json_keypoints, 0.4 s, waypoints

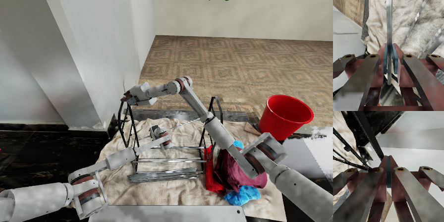R 679 205 561, 44 71 -54, 29 46 84, 0. L 715 98 228, 52 23 -82, -75 -33 -57, 8. Base. Camera 113 1 1051, 71 0 -71, 0 -100 0
{"right": {"points": [625.5, 119.9, 626.0, 675.8, 200.7, 552.2, 681.6, 209.9, 569.0]}, "left": {"points": [652.2, 70.0, 326.7, 704.0, 92.8, 219.9, 725.1, 102.2, 235.8]}, "base": [0.0, 0.0, 0.000]}

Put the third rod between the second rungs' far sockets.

{"right": {"points": [625.9, 120.5, 624.6, 674.8, 199.2, 547.7, 680.8, 209.0, 564.1]}, "left": {"points": [671.5, 67.9, 318.4, 727.6, 91.4, 214.4, 742.7, 97.7, 225.9]}, "base": [-0.1, 0.2, 0.000]}
